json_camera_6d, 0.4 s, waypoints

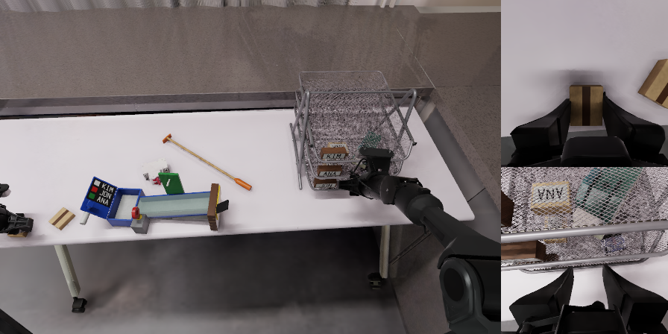R 301 45 802, 1 -2 100, 100 3 -1, 40. L -634 164 803, -1 36 93, 100 1 1, 42. Camera 773, 1 -58 -82
{"right": {"position": [0.301, 0.045, 0.802], "rotation": [0.030, -0.999, -0.018, 0.999, 0.030, -0.011], "gripper": 0.040}, "left": {"position": [-0.634, 0.164, 0.803], "rotation": [0.006, -0.932, 0.363, 1.000, 0.011, 0.011], "gripper": 0.042}}

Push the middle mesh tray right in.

{"right": {"position": [0.301, 0.052, 0.800], "rotation": [0.032, -0.999, -0.018, 0.999, 0.032, -0.012], "gripper": 0.041}, "left": {"position": [-0.632, 0.155, 0.792], "rotation": [0.003, -0.932, 0.363, 1.000, 0.008, 0.012], "gripper": 0.036}}
